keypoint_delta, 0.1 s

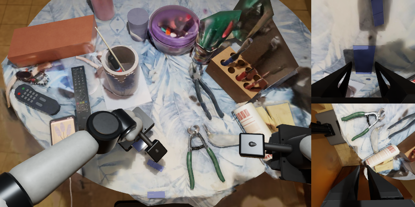R 281 464 46, 0 100 0, 15 0 99, 19. L -35 622 130, 0 100 0, -70 0 -72, 60. Camera 638, 5 94 35, 100 -5 0

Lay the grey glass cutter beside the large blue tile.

R497510506496500460505500541 L500492500496500497502500503
